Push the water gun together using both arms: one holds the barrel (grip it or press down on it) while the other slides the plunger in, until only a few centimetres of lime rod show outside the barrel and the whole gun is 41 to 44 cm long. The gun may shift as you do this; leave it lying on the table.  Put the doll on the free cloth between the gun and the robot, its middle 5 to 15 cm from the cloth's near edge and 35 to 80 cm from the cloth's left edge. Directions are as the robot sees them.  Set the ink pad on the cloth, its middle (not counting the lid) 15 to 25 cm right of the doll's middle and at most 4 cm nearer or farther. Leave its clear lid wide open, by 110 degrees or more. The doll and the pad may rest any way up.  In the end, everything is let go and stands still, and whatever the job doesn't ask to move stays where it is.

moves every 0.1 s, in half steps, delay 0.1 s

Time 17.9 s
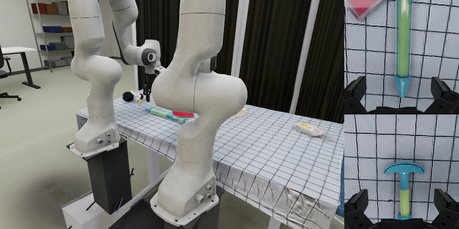C522 R540601510501600501437501422085e525465422 L475604561500600498440498420085e432462491

R553470433497494503500 L471464542504474502500
R545482449497494503500 L474480540503480503500
R549482447 L473484551501478504500
R552480445 L474488561501476504500
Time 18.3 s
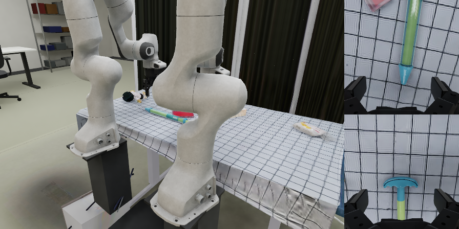C522 R547596503500600501438501422085e523462412 L473598565501600499449500414085e428461487

R559478437 L471492572501470504500
R548482446 L474498567501476504500
R551480443 L472504571500476503500
R553478442 L472506574498474504500
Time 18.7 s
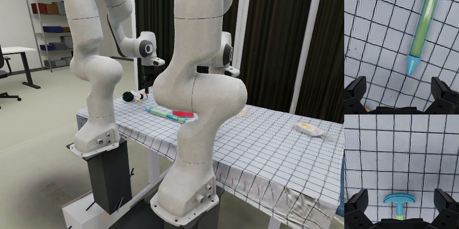C522 R556594495500600501438501422085e523461406 L471596571502600500461500408085e429462489

R560478435499494501500 L470506581498470504500
R549480447500494500500 L475506568500476503500
R555480445499494499500 L477506570500476503500
R557478441499494499500 L478506571499472501500
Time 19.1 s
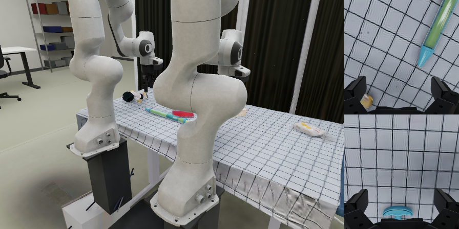C522 R564591487499600501438501422085e522461400 L467597580501600500474500403085e431463494

R564478434497494500500 L475504577499468501500
R555480445496492498500 L479502567499474501500
R560480441497492497500 L479504570499474499500
R563480438496492496500 L481504571499472499500
